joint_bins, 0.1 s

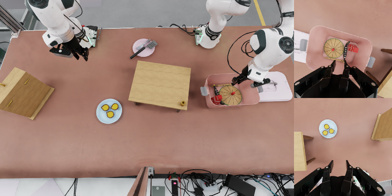R joints 55 -30 -26 -138 -13 109 47, 365 -353 338, 0 0 -100, -18 -98 0, 49. L joints -9 -7 15 -140 0 133 -13, 468 569 204, 1 -4 -100, 31 -95 4, 35. Camera 869 35 1046, -34 -2 -94, 0 100 -2

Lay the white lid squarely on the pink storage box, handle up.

128 128 128 128 128 128 128 139 131 128 131 128 128 128 125 99
